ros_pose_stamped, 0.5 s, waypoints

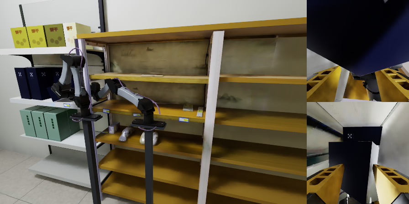R 271 460 116, 33 93 17, 6 16 -99, 59. L 211 442 85, 98 -11 -16, 11 -41 91, 68. Camera -828 -508 359, 92 28 -26, 28 -96 0
right_pose: {position: {x: 0.2707, y: 0.4602, z: 0.1159}, orientation: {x: -0.635, y: 0.107, z: -0.129, w: 0.754}}
right_gripper: {position: 0.0586}
left_pose: {position: {x: 0.2108, y: 0.4424, z: 0.0853}, orientation: {x: 0.661, y: 0.382, z: 0.519, w: 0.385}}
left_gripper: {position: 0.0682}

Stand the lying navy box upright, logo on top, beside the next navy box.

right_pose: {position: {x: 0.2728, y: 0.4597, z: 0.1068}, orientation: {x: -0.647, y: 0.113, z: -0.130, w: 0.743}}
right_gripper: {position: 0.0580}
left_pose: {position: {x: 0.2188, y: 0.4764, z: 0.1223}, orientation: {x: 0.675, y: 0.342, z: 0.563, w: 0.333}}
left_gripper: {position: 0.0612}
